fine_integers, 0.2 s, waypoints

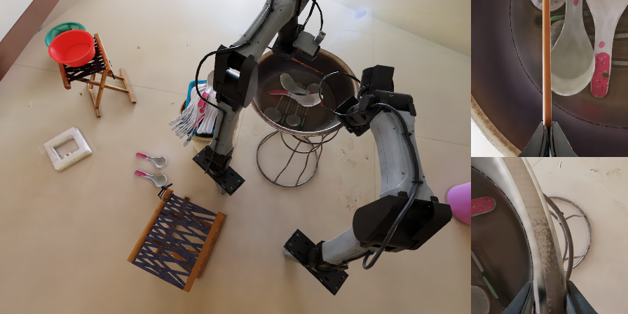R 371 1 556, 39 14 -91, -9 -98 -19, 22. L 413 281 600, 29 -9 -95, -92 -28 -26, 4. Camera -133 11 1169, 25 24 -94, 69 -72 0
37079,67,55595,-29065,1911,-5775,2151,41267,28121,60041,-23946,18114,-4334,413

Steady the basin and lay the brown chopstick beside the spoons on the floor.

36873,82,55083,-29136,1806,-5483,1018,36124,34333,62506,-25622,14664,-4490,0
